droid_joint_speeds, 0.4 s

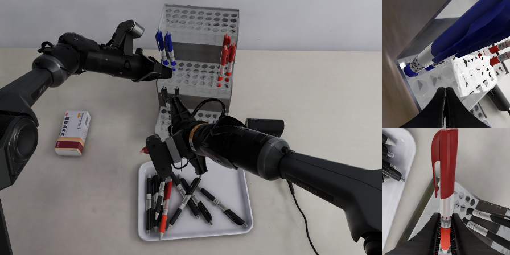R joints 48 112 -74 -15 22 -60, 349 65 135, 45 41 -79, 70 38 60, 10. L joints -5 129 -98 -65 57 54, 505 96 165, 30 -78 -55, -52 -62 58, 0. Camera 12 5 718, 52 4 -85, 4 -100 -2

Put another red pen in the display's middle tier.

[-0.13, -0.11, 0.16, 0.20, -0.34, 0.35, 1.00, 0.00, 0.00, 0.00, 0.00, 0.00, 0.00, 1.00]
